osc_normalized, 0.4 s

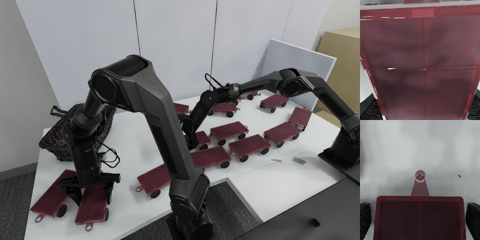R 302 212 36, 4 56 -82, 100 -9 -1, 93. L 181 530 34, -25 7 -97, -30 -95 1, 74. Camera -229 435 569, 74 -33 -58, -41 -91 0

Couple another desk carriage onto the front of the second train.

[-0.010, 0.001, 0.005, 0.004, 0.003, 0.003, -0.24, 0.014, -0.021, 0.276, 0.004, 0.003, 0.052, -0.24]
